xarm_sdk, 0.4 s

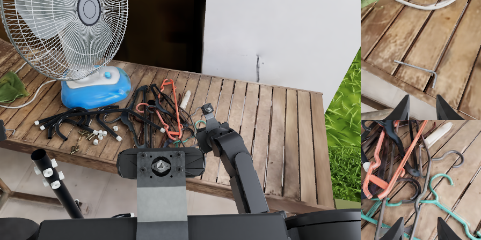R 504 -113 91, 77 28 -58, 37 -93 5, 31. L 568 564 60, 70 12 -70, 18 -98 1, 25. Camera -85 -15 802, 67 -3 -74, -5 -100 0
right.set_servo_cartesian([503.7, -113.3, 90.8, 175.4, -54.5, 25.7])
right.set_gripper_position(262)
left.set_servo_cartesian([568.0, 563.6, 60.0, 179.4, -45.2, 10.7])
left.set_gripper_position(210)

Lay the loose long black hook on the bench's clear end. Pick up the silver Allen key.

right.set_servo_cartesian([535.5, -60.8, 92.7, 176.2, -50.2, 33.4])
right.set_gripper_position(273)
left.set_servo_cartesian([580.2, 562.2, 49.1, 179.8, -45.6, 9.7])
left.set_gripper_position(222)
